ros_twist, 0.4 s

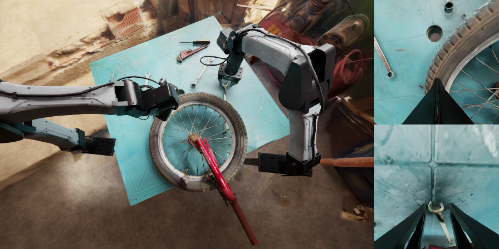R 358 -171 14, -14 2 -99, -19 -98 1, 46. L 181 92 85, 33 -11 -94, -41 -91 -3, 0. Camera -11 -45 632, 23 7 -97, 10 -99 -5

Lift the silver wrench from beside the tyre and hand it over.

right_twist: {linear: {x: -0.044, y: 0.001, z: 0.013}, angular: {x: 0.00, y: 0.01, z: 0.20}}
right_gripper: {position: 0.046}
left_twist: {linear: {x: 0.000, y: 0.000, z: 0.000}, angular: {x: -0.01, y: 0.00, z: 0.00}}
left_gripper: {position: 0.000}
